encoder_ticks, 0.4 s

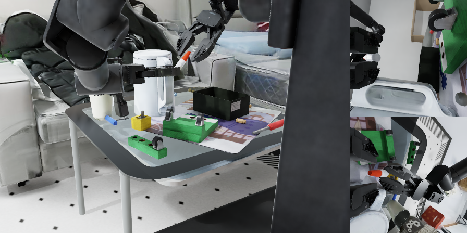R joints -28 -49 48 -123 -1 25 58, 345 -17 224, -2 69 -72, 93 28 24, 43. L joints -19 32 -44 -66 -141 23 74, 344 30 183, -11 -99 -1, 99 -10 -11, 15. Camera -527 573 387, 80 -50 -33, -53 -85 0
1727,1494,2589,646,2035,2331,2711,43,1828,2413,1543,1295,442,2315,2886,15

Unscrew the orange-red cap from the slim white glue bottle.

1728,1507,2600,655,2044,2333,2705,44,1828,2413,1543,1295,442,2315,2886,0
